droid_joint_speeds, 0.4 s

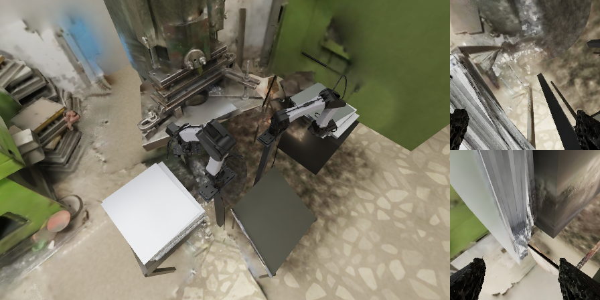R joints -121 160 65 39 -51 73, -98 -644 143, 48 -70 -54, 18 67 -72, 63. L joints 4 78 37 -40 7 39, 229 227 356, 16 -10 -98, -59 -81 -1, 93. Camera -339 515 1358, 38 -38 -85, -71 -71 0

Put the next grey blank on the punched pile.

[-0.07, -0.14, -0.29, 0.07, -0.05, -0.10, 0.31, 0.37, 0.05, -0.04, 0.05, -0.21, -0.05, 0.00]
